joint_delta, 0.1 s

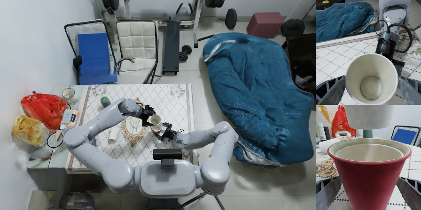R joints -24 -61 -47 -84 67 -44 -16, 387 47 54, 49 84 -22, 86 -51 0, 76. L joints 11 -33 3 -102 -38 17 -52, 389 60 203, 1 -64 -77, -98 14 -13, 70. Camera -103 35 1315, 48 0 -88, -1 -100 -1

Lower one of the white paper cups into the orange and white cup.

R500500500500500500500493 L545515488515435480534493
